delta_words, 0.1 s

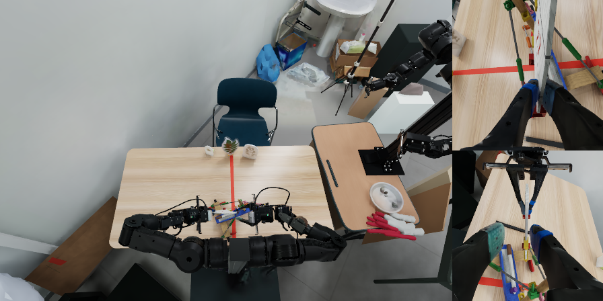R 52 1031 269, -95 32 5, -8 -38 92, 23. L -50 1111 300, 77 57 30, 8 37 -93, 3. Camera 1329, 1 87 50, 100 -1 0

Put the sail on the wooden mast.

R right 29 up 15 near 4 tipleft 2 open 1 L left 4 down 3 near 2 tipnear 2 ccw 1 tipright 2 close 3
